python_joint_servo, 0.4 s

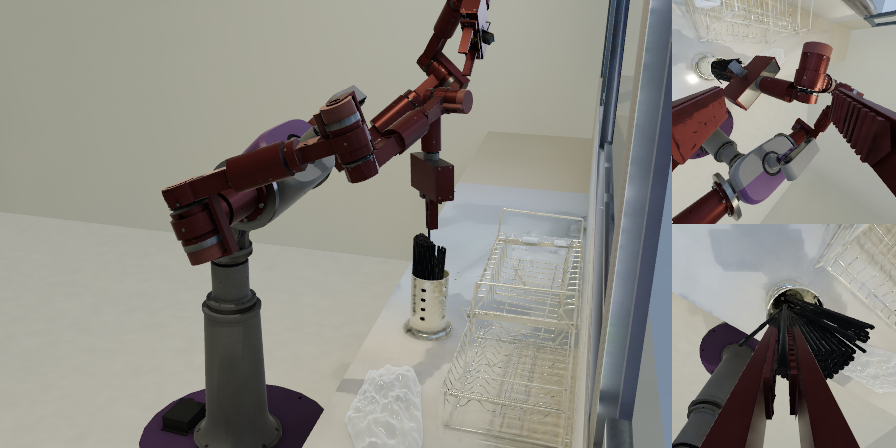R joints 67 98 7 -67 105 102 40, 538 31 270, 6 -2 -100, 61 -79 5, 6. L joints -90 58 -14 -62 -146 96 -63, 562 193 634, 1 -76 -65, 0 -65 76, 71. Base. Camera 986 -1720 923, -35 87 -34, 93 37 0
right.servo_j([1.172, 1.709, 0.125, -1.165, 1.828, 1.782, 0.692])
right.gripper.move(0.006)
left.servo_j([-1.575, 1.020, -0.243, -1.086, -2.552, 1.678, -1.092])
left.gripper.move(0.071)
base.move(0.000, 0.000, 0.000)

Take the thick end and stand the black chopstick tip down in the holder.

right.servo_j([1.156, 1.706, 0.113, -1.184, 1.819, 1.763, 0.701])
right.gripper.move(0.004)
left.gripper.move(0.072)
